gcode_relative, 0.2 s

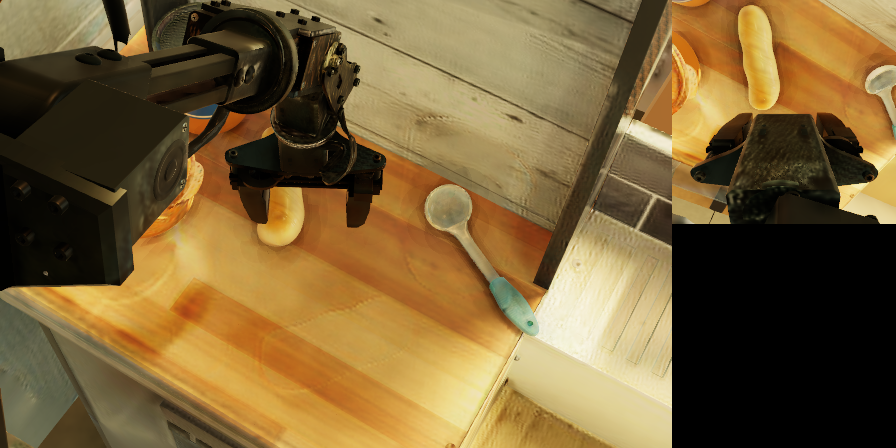R 308 60 63, 1 0 -100, 54 -84 0, 56. Camera 30 -159 645, 41 29 -87, 57 -82 0

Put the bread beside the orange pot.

G91 G1 X3.6 Y16.7 Z-20.2 A-0.4 B0.1 C1.9 S56.0
